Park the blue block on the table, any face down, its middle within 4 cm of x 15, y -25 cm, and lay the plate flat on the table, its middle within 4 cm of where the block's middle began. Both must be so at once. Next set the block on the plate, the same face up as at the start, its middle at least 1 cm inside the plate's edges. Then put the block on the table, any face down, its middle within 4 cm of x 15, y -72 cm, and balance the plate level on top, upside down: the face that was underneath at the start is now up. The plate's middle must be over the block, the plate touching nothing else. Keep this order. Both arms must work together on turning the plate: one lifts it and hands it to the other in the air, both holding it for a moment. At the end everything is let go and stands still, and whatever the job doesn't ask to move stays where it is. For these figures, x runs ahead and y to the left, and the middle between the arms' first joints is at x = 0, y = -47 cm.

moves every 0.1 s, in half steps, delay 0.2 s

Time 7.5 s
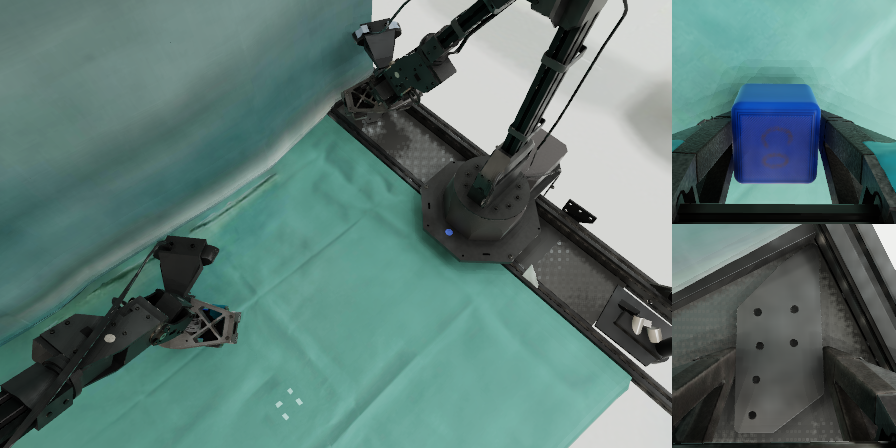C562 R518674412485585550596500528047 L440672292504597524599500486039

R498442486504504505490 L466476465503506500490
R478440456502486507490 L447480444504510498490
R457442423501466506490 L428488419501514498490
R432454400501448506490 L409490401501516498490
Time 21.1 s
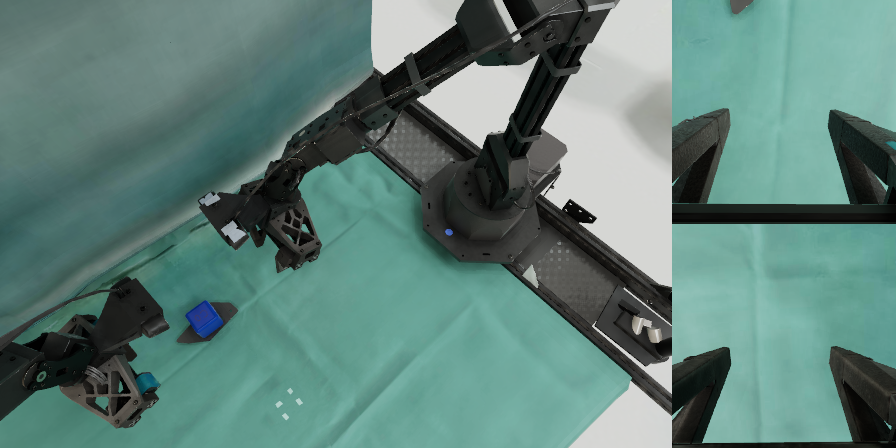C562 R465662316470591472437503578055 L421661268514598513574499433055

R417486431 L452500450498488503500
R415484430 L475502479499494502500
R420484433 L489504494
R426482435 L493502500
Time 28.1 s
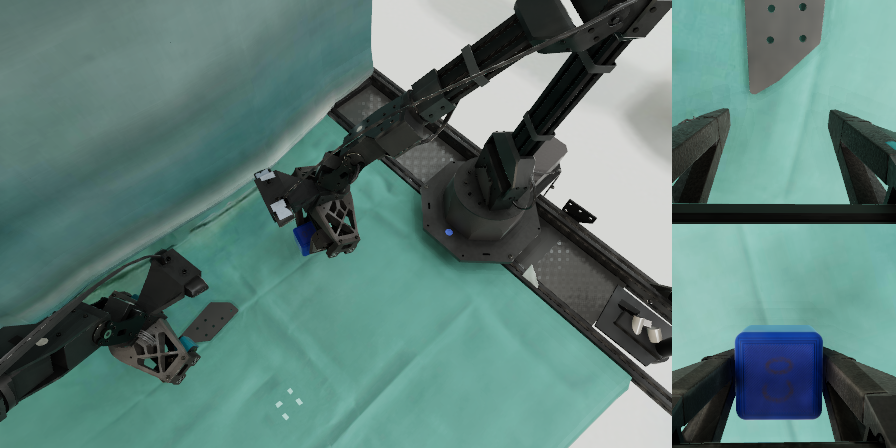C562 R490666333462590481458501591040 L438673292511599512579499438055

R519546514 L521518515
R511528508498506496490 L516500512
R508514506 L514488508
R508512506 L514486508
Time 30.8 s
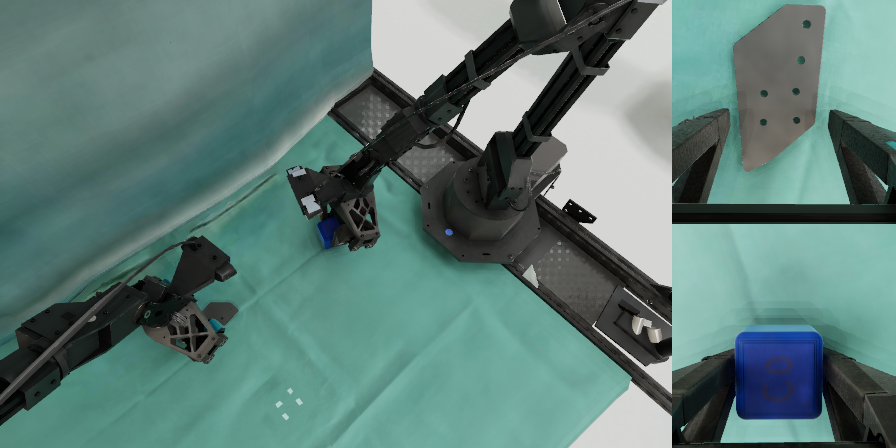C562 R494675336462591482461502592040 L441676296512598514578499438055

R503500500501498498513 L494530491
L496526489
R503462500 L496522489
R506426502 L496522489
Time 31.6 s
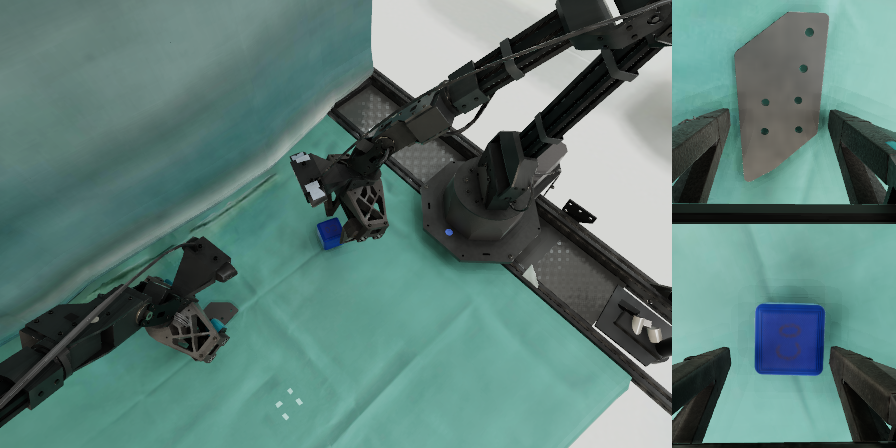C562 R499662338463591481460503592055 L441679295512598514578499438055

R496490505 L500504497
R493494502
R492492501
R492492501
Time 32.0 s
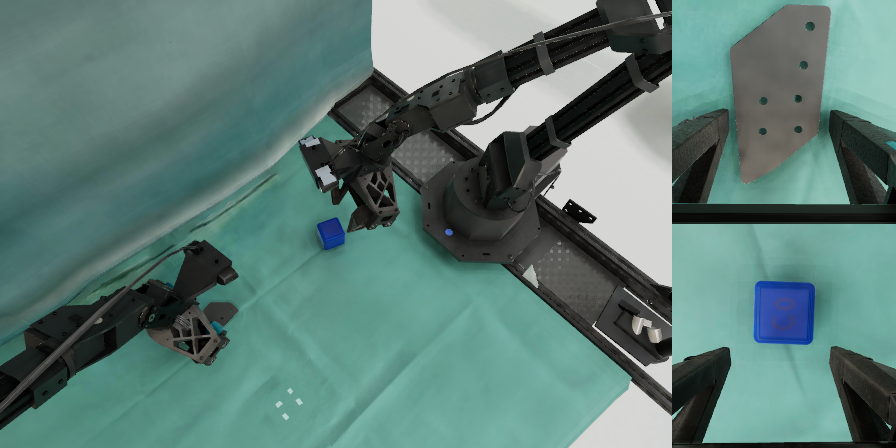C562 R500660338462591481460502591055 L441680295512598513578499438055

R493494502
R493494502
R494496501
R497496500
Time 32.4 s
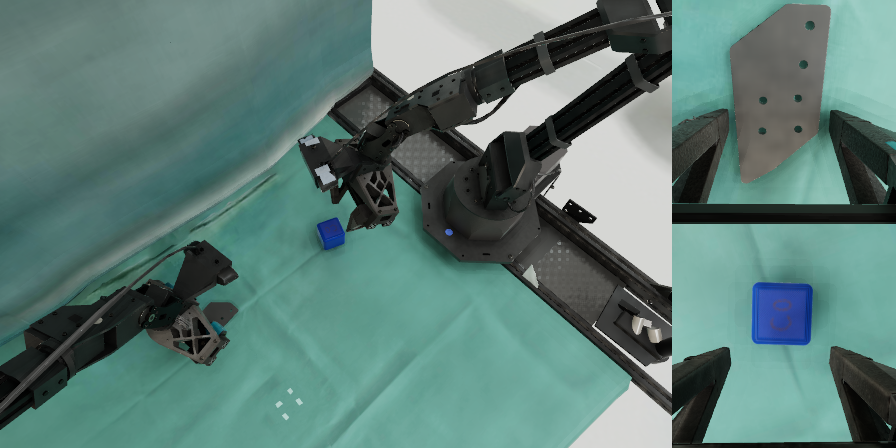C562 R499660339462591482460502592055 L441680295512598513578499438055

hold
hold
hold
hold
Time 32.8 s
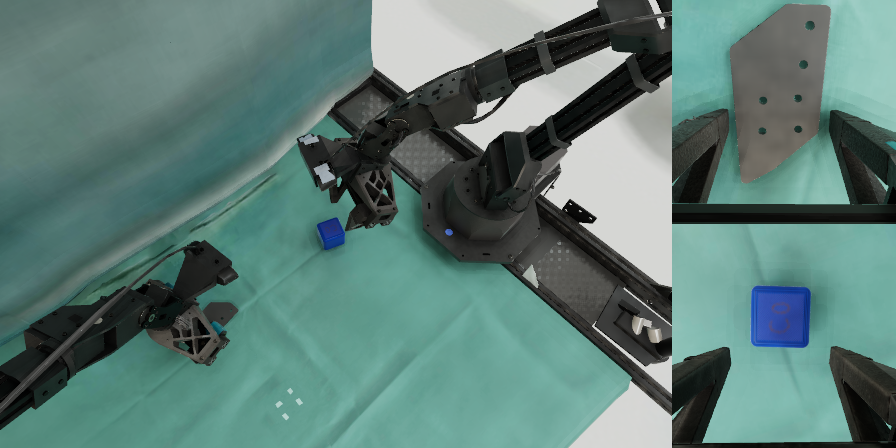C562 R499659339462591482460501592055 L441680295512598513578499438055

L500500500500500500478
L499500502500500500478
L500500500500500500487
L500500500500500500489
L499500502500500500489
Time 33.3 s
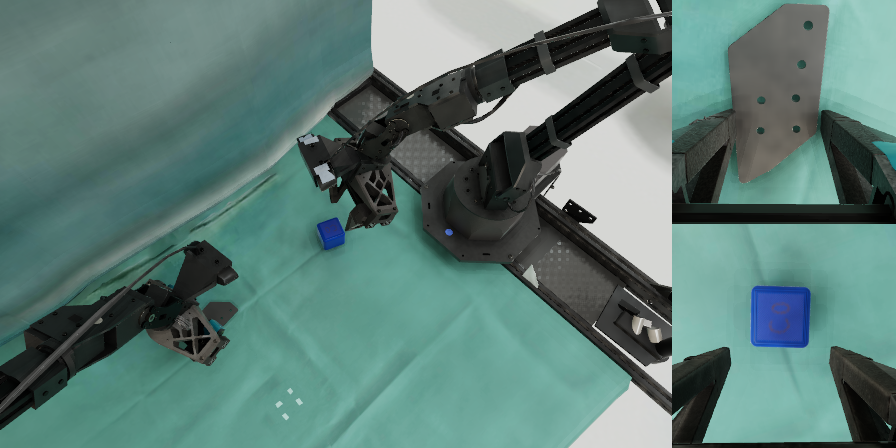C562 R499659339462591482460501592055 L441680295512598513578499438046

L499500502500500500489
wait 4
L500462500
L501422498
L516400492523502489490
L536392489545502479490
R489484472502492514500 L548406479559504471490
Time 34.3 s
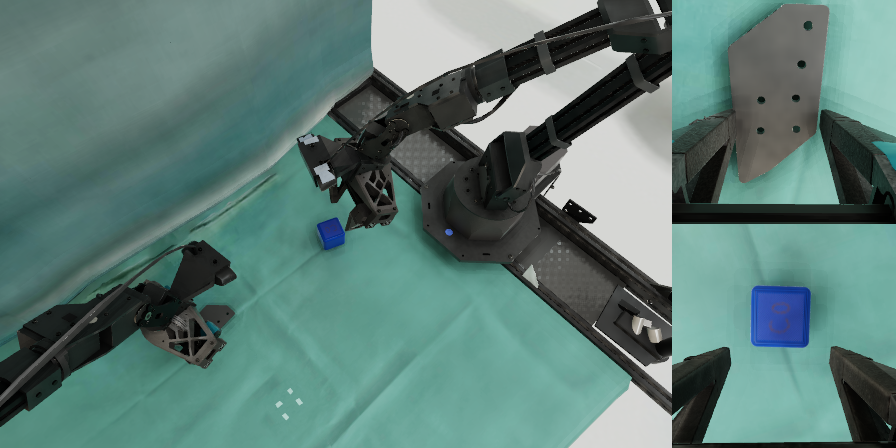C562 R499659339462591482460502592055 L442671293514597518578500437046

R480468443503482530500 L553418469561506468490
R469450410501472546500 L551422468560506462490
R472448400499472552500 L548422469560506460490
R472446397491476553500 L545422469557506457490
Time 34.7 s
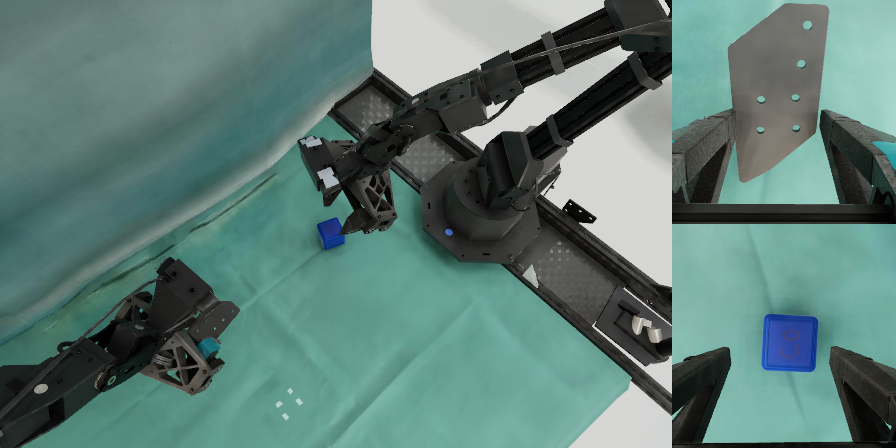C562 R494652329446581478453493588055 L450658287532581548576508436046

R471444394487476555500 L548424466555508456490
R471446399478482553500 L549424464552510454490
R471446399472484551500 L549426464550512452490
R472448400469482549500 L549426464549514451490
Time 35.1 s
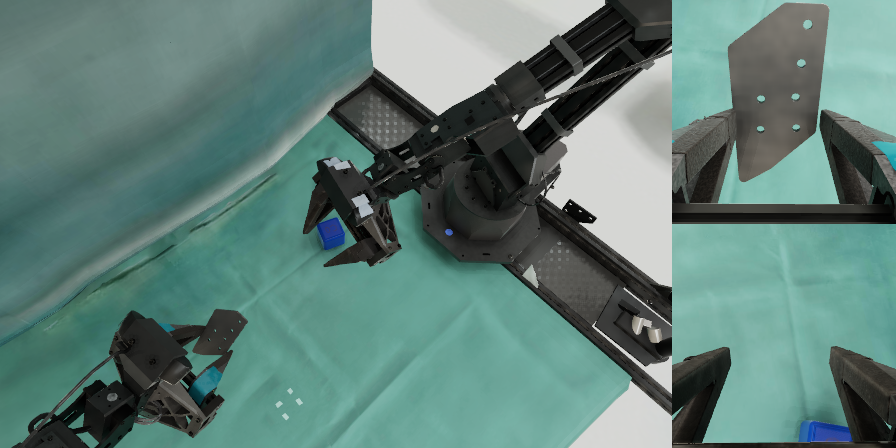C562 R488641310426556464448485584055 L458647282552551568576508435046

R474448401467480548500 L547428463548514449490
R478450402463480543500 L547430460544516448490
R478448402460482540500 L545434459541516448490
R475440399456480539500 L541442461537516450490
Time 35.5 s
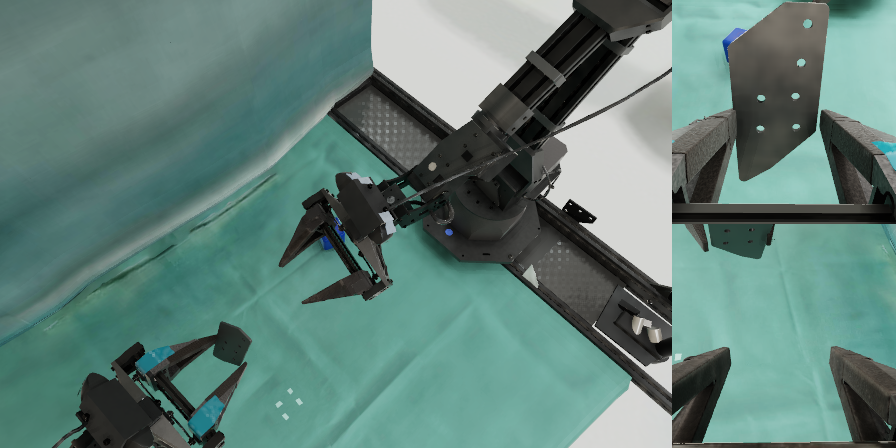C562 R483633296419529450445487582055 L465635277567517573573505432046

R475438402453478537500 L537448463533516452490
R479444410455478531500 L522470474520512470490
R482448417457478528500 L511488486508506486490
R492466447474484518500 L504498495
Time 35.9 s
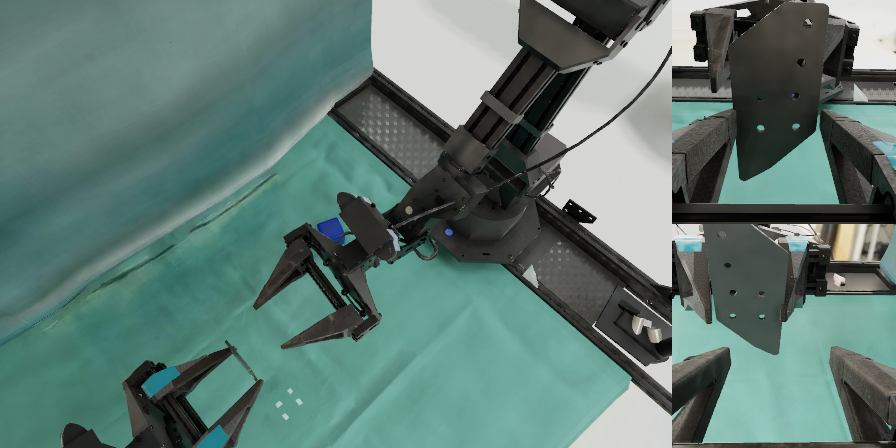C562 R477624280422497438438497578055 L472626271573484567568501426046

R502482474487492510500
R506490489496496505500
R509494492 L501504498
R508494493
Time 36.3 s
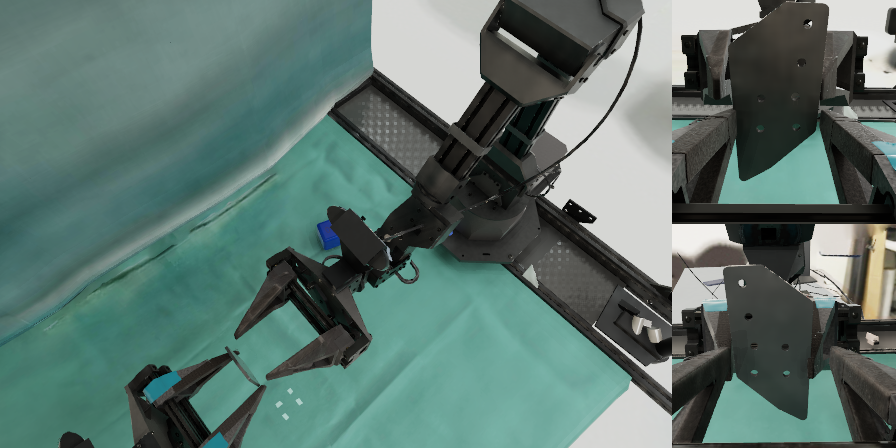C562 R475621274426484435434501575055 L472625270573483566567501426046

R508494493
R506496495
R502498497
hold
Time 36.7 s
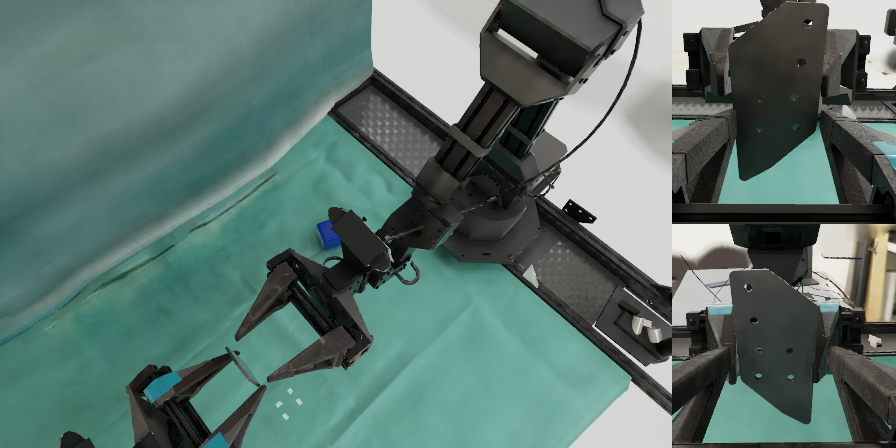C562 R476620273426483434433501574055 L472626270573483566567500426046

hold
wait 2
R495494496
R490488493
R487488488499500502500
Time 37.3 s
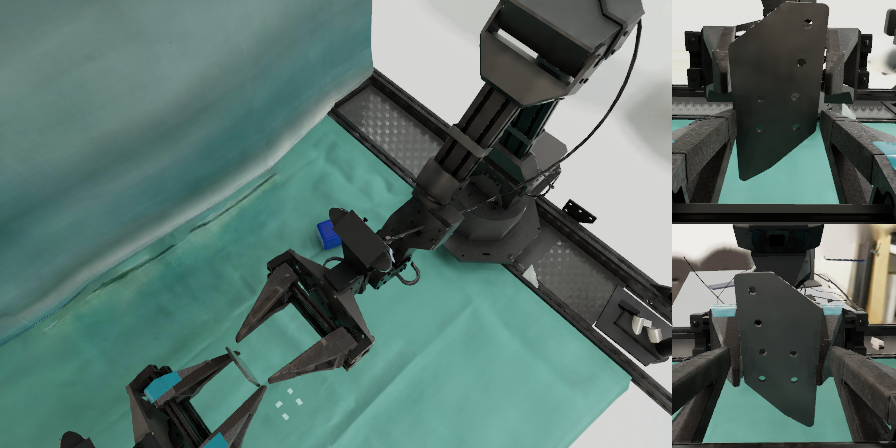C562 R476620273427483434433501574055 L472626270573483566567500426046

R485488486
R485494486
R486500485
R490504490
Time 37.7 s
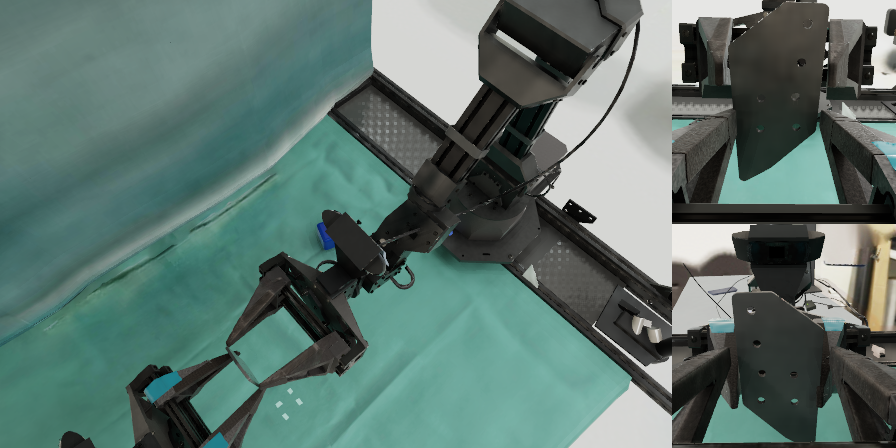C562 R473618271427481434433501574055 L472626270573483566567500426046

R496504495
hold
hold
hold
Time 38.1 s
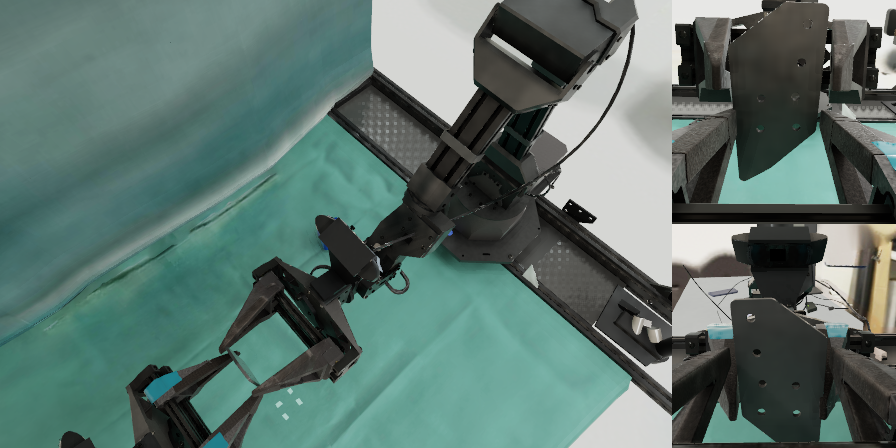C562 R472618270427482434433501574055 L472626270573483566567500426046

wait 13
R500500500500500500478
R500500500500500500478
R500500500500500500487
R500500500500500500487
R500500500500500500487
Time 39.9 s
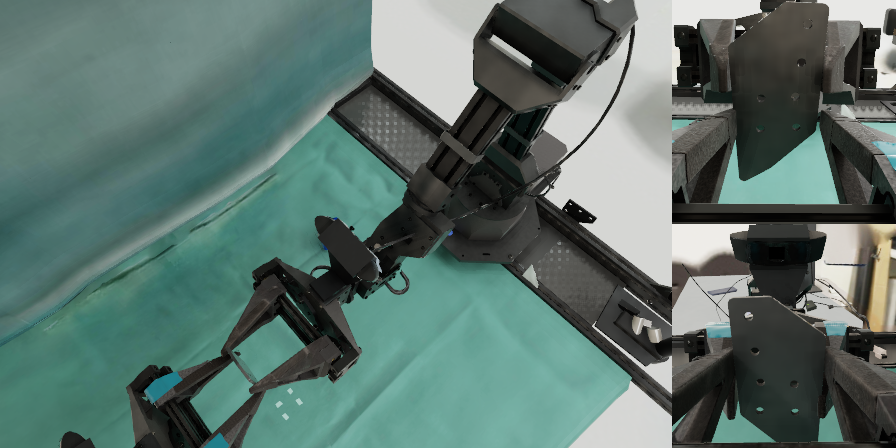C562 R472618270427482434433501574047 L472626270573483566567500426046

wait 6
L500502500500500500514
L500502500500500500511
L500498500500500500509
hold
hold
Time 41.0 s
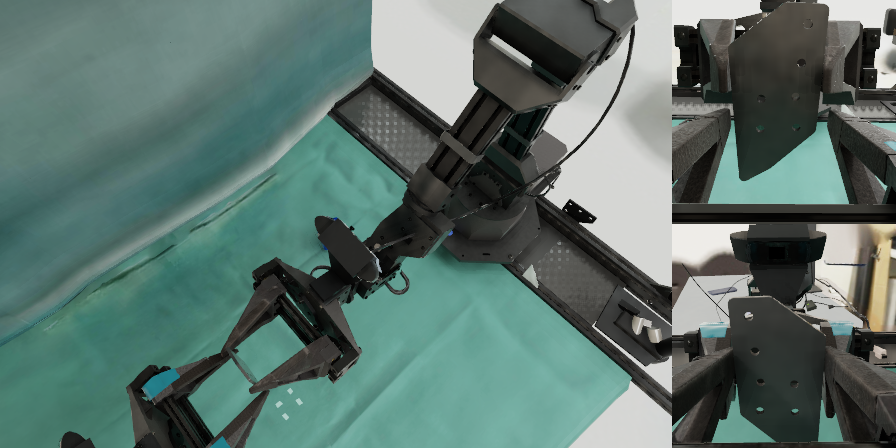C562 R472618270427482434433501574047 L472626270573483566567500426055

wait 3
L477506481
L455510459
R513512530515504486490 L442508447
R526524562531510475490 L438506446
R539534589543516465490 L458504466
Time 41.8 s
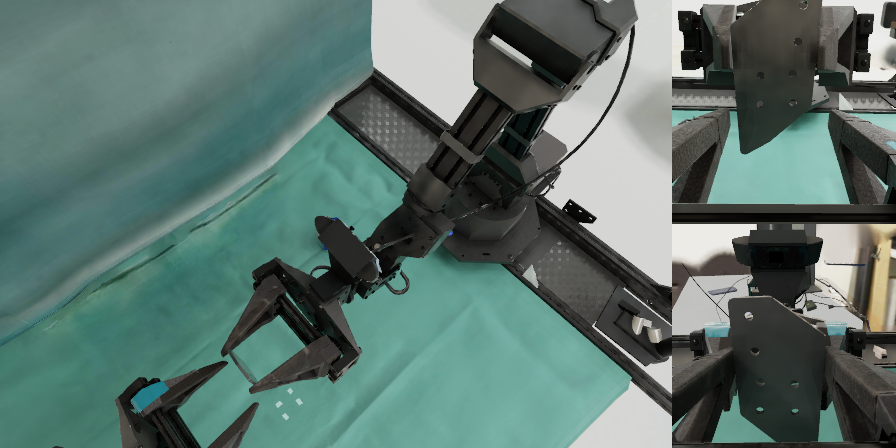C562 R473619270426486434433501574047 L467628264574484566567500425055

R540544604547518460490 L477500488
R538552610548518456490 L488500499
R536558609547518453490 L492498501
R533562609545518449490 L493498502
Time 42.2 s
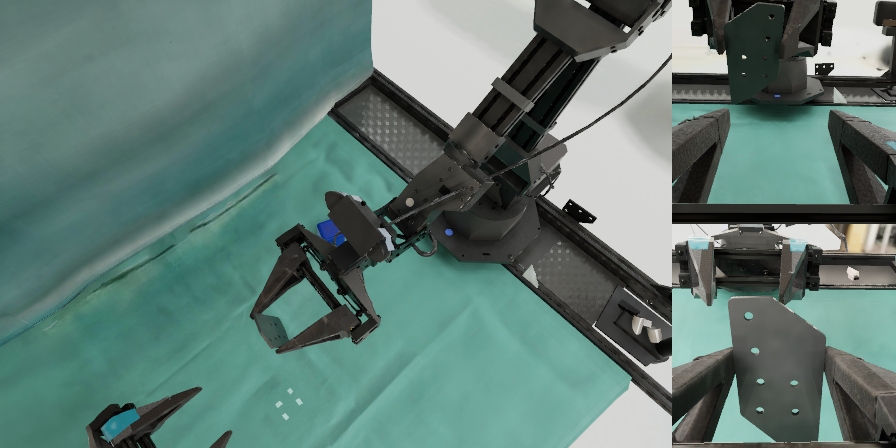C562 R480624285422520441439495579047 L462629260574483565566500425055

R534566605542518447490 L495498504
R530568607539520444490 L496500502
R525564603536520445490
R520560597530522443490
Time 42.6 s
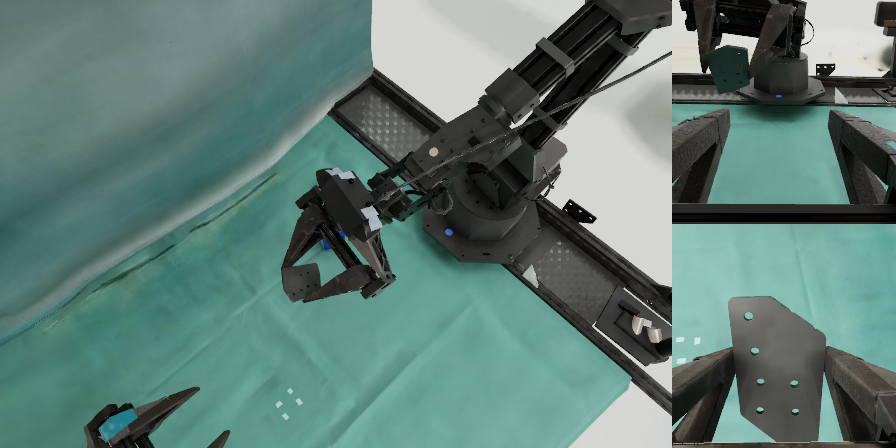C562 R486636303429558459444490582047 L461628260573483566567500425055

R519562596526522442490
R515566594522522439490
R513572594520524440490
R509574589514524441490
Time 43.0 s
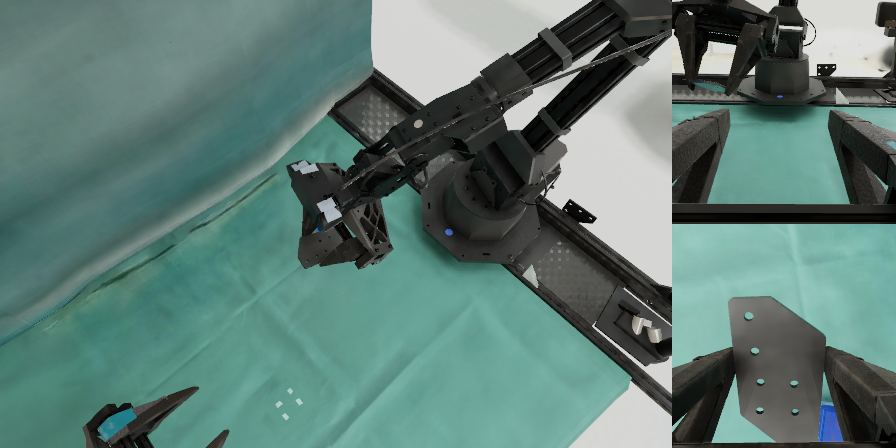C562 R490647320451585479451494587047 L461628260573483566567500425055

R508574583510524443490
R504570558505518459490
R503568532502510477490
R499542512500504490490
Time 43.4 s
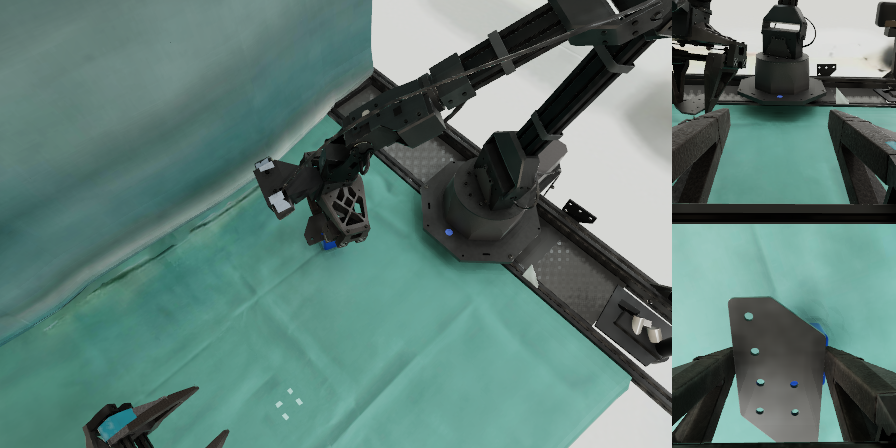C562 R492660334479597490463501593047 L461628260573483566567500425055

R501522506
R502508507
R504506505
R504506505
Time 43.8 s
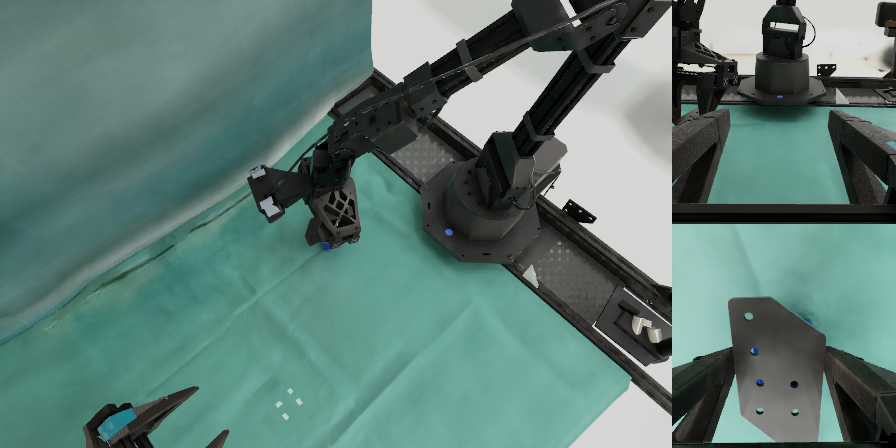C562 R491664334483598491463503593047 L461628260573483566567500425055

R504506505
R502504504
R502502504
hold
hold
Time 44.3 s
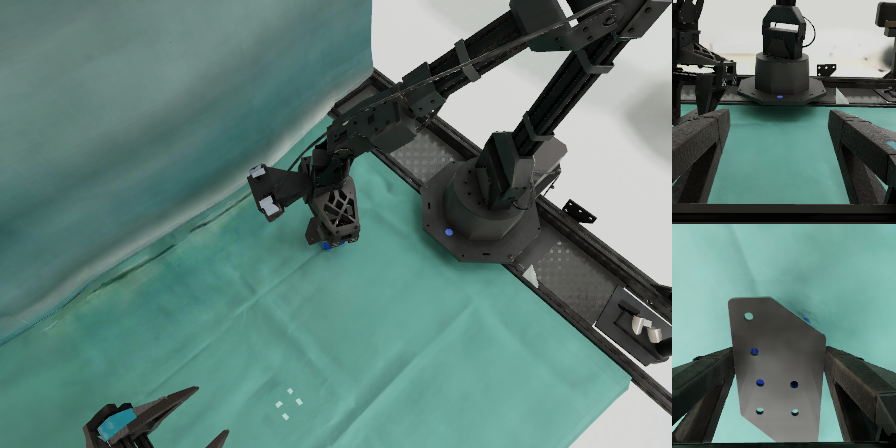C562 R491665335483598491464503593047 L461628260573483566567500425055

hold
R501510498
R501518498
R501520498497500500490
R503518500
R502516501
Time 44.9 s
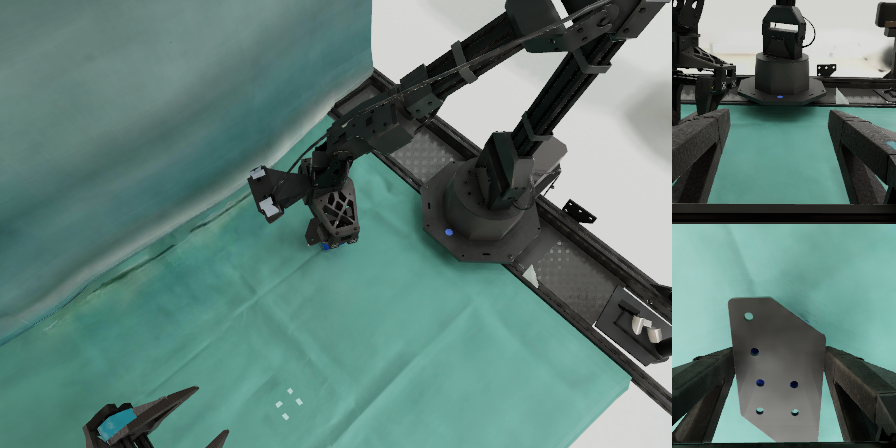C562 R491667335483598490464503593047 L461628260573483566567500425055

R500514500
R503510500
R503506500
R503504500501500498514
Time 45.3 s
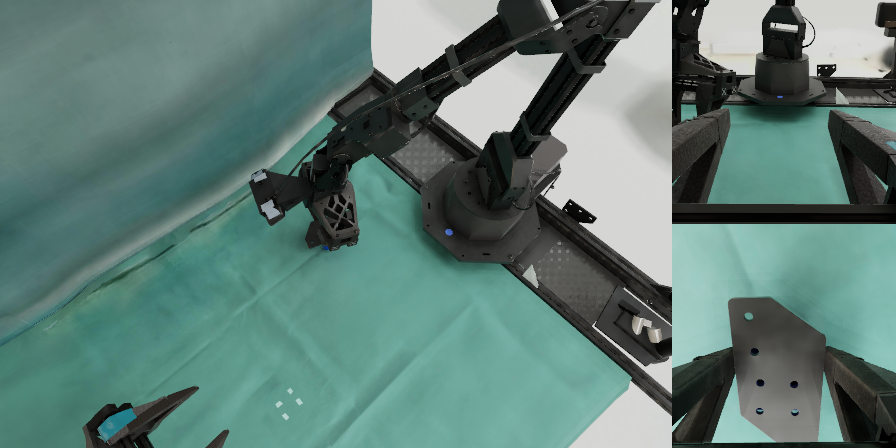C562 R491669335483598489464504593047 L461628260573483566567500425055

R503502500501500498510
R501502498500500500508
hold
hold
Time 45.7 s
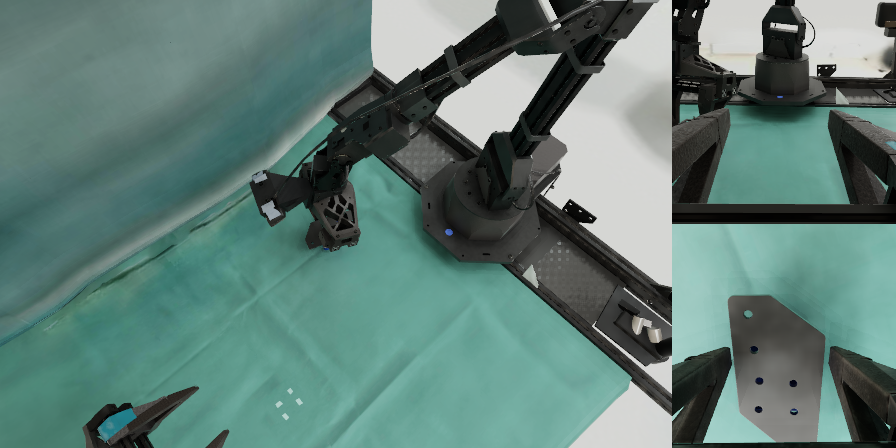C562 R491669335483598490464504593055 L461628260573483566567500425055

hold
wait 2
R503480500
R502458501
R505436504
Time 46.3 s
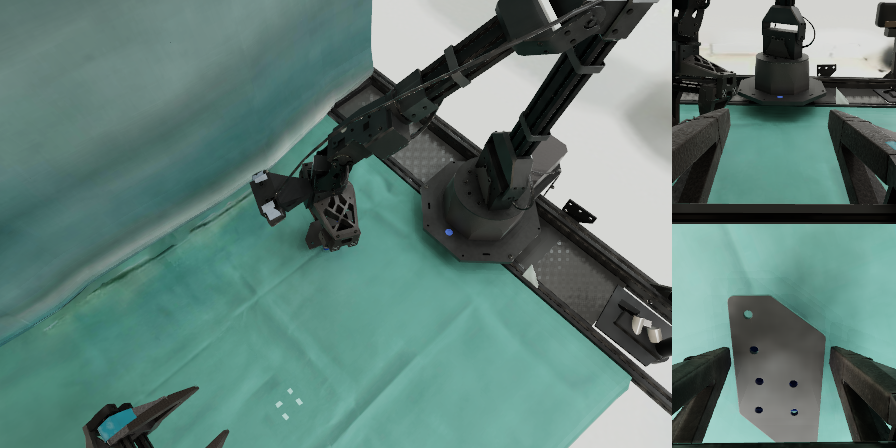C562 R492669335484598490464504593055 L461628260573483566567500425055

R502422504
R505420506
R507424510
R501448508
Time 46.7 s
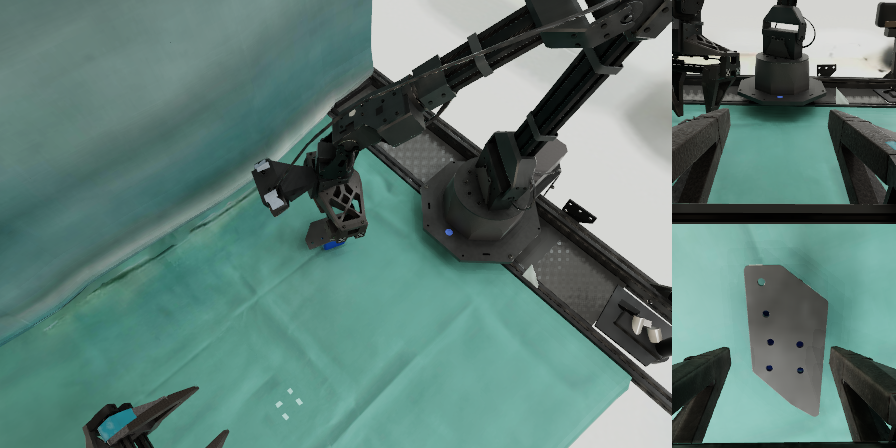C562 R495659335485598489464505593055 L461628260573483566567500425055

R494470505
R490484503
R489486502
R489486502
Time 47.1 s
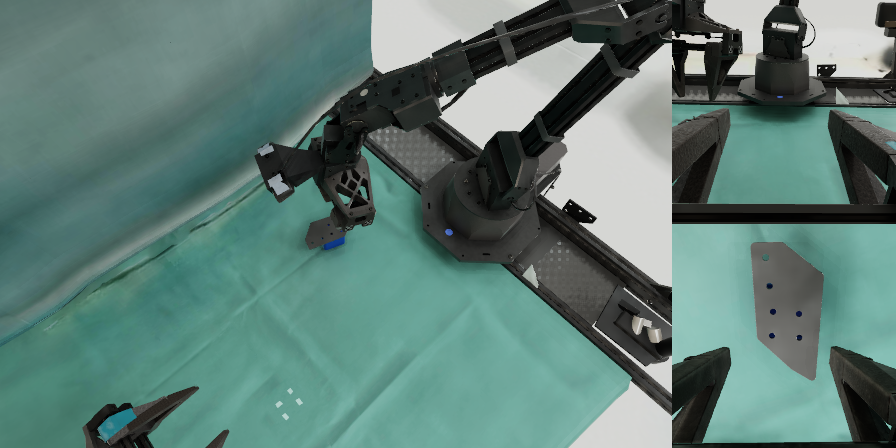C562 R496654336485598489464505593055 L461628260573483566567500425055

R487486500
R490490503
R494494501
R497496500
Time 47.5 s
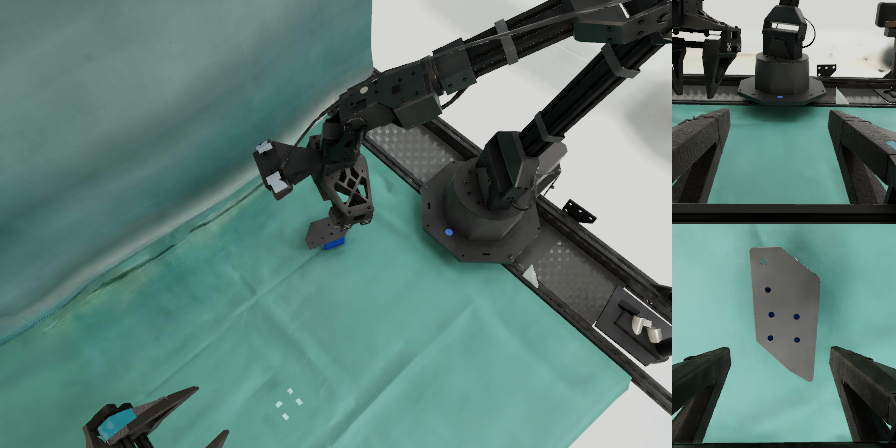C562 R495653336484598489464504593055 L461628260573483566567500425055

hold
hold
hold
hold
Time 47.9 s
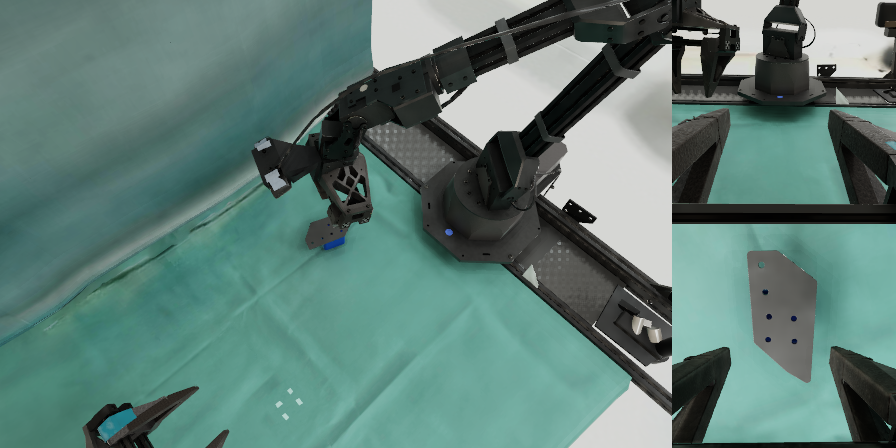C562 R495652336483598489464504593055 L461628260573483566567500425055

hold
hold
hold
hold
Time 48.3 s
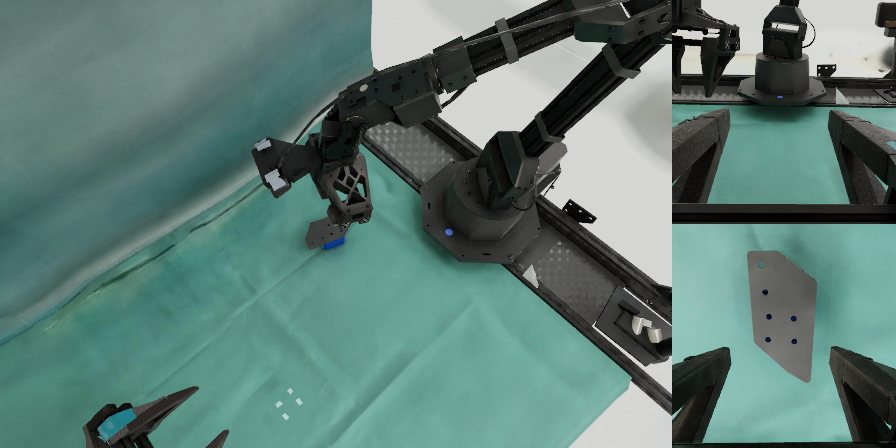C562 R495652336483598489464504593055 L461628260573483566567500425055

hold
hold
hold
hold
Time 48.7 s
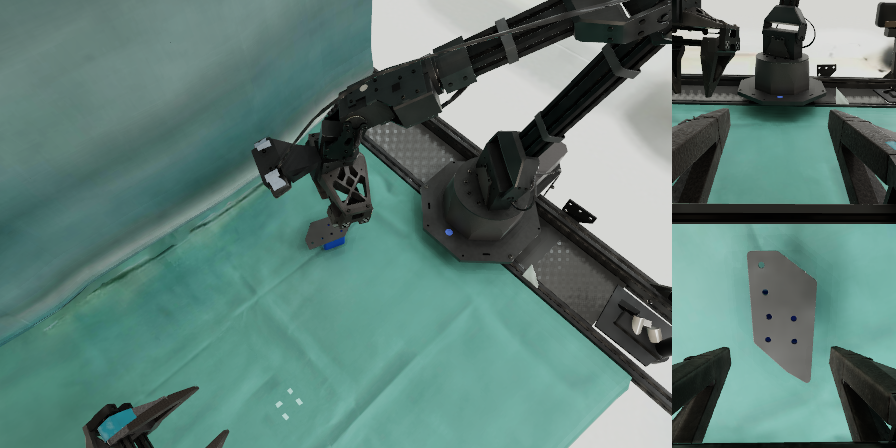C562 R495652336483598489464504593055 L461628260573483566567500425055

hold
hold
hold
hold
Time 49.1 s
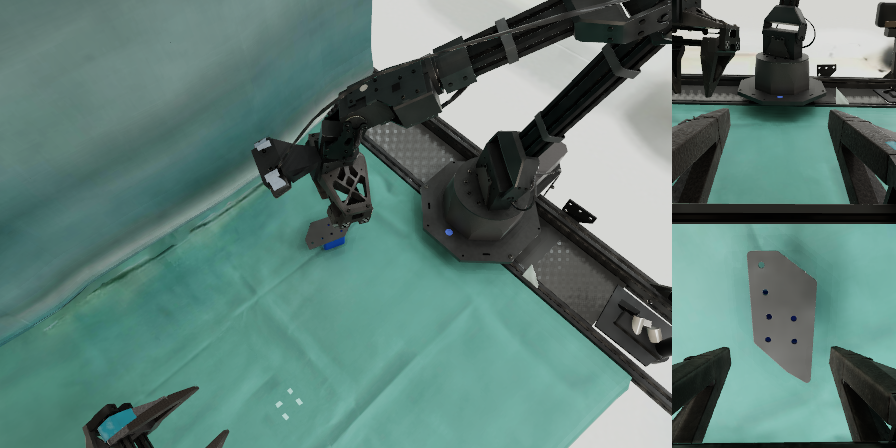C562 R495652336483598489464504593055 L461628260573483566567500425055

done
